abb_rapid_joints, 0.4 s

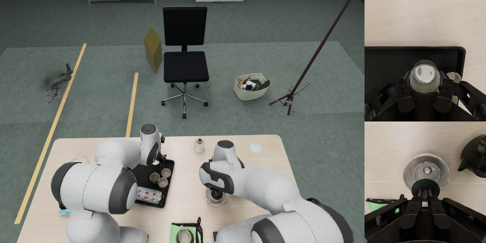R joints 14 -21 -5 -170 4 129 -37, 231 -193 118, -33 2 -94, -2 -100 -1, 10. L joints -5 4 -10 -149 1 151 -48, 418 132 97, -3 0 -100, -23 -97 0, 52. Camera -82 10 1206, 57 -3 -82, -4 -100 1
T_ROB_R: MoveAbsJ [14.5,-21.4,-4.6,-169.5,3.5,129.5,-36.6], vmax, fine, tool0;
T_ROB_R: g_MoveTo 9.8;
T_ROB_L: MoveAbsJ [-5.5,3.9,-9.9,-148.6,0.6,150.7,-47.7], vmax, fine, tool0;
T_ROB_L: g_MoveTo 52.5;

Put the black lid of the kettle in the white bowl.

T_ROB_R: MoveAbsJ [14.2,-20.4,-4.5,-168.9,2.0,130.7,-36.1], vmax, fine, tool0;
T_ROB_R: g_MoveTo 0.0;
T_ROB_L: MoveAbsJ [-5.3,2.9,-9.7,-149.0,1.1,151.7,-47.8], vmax, fine, tool0;
T_ROB_L: g_MoveTo 12.4;
